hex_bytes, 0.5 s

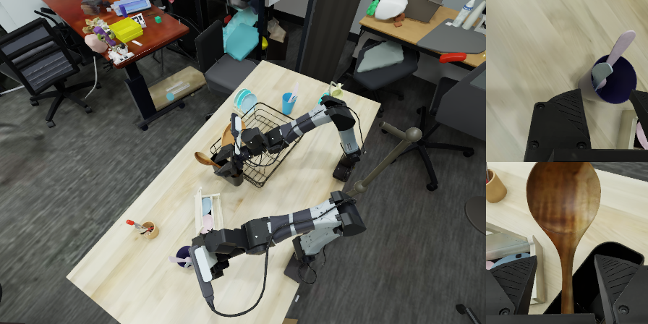R -111 906 574, -89 43 -15, -5 22 97, 60. L -153 876 190, -73 68 -11, -35 -24 91, 51. Camera 1060, 0 84 55, 100 0 0

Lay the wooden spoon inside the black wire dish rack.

7FD7F97FD8018028005AF800800800800800800763
